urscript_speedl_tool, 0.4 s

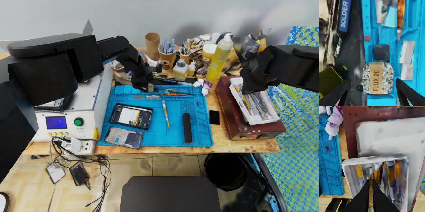R 297 429 311, -1 100 10, 100 0 3, 5. L -80 531 437, 27 96 0, -5 2 -100, 68. Base. Camera 561, -3 86 51, 100 4 0

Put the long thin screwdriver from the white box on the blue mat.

speedl(in_tool([0.001, 0.000, 0.001, 0.00, 0.00, 0.01]), a=5) # right
rq_move(203) # right
speedl(in_tool([-0.001, 0.008, 0.012, -0.01, 0.00, -0.01]), a=5) # left
rq_move(82) # left
set_base([0.000, 0.000, 0.000])
